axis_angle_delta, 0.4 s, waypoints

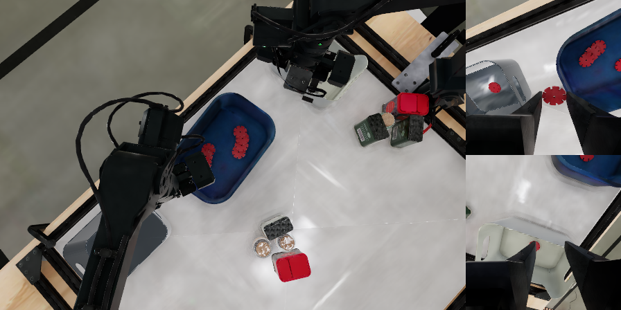R 246 -241 114, 2 -2 -100, 90 44 1, 36. L 247 121 113, -1 3 -100, -33 -94 -2, 30. Camera 140 48 755, 11 -10 -99, -70 -72 -1

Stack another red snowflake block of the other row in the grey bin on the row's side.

right position: 0.6 13.5 -1.8; rotation: -0.12 -0.08 0.99 23.6
left position: 0.8 12.5 -0.9; rotation: -0.07 -0.05 1.00 13.8; gripper: 1.9
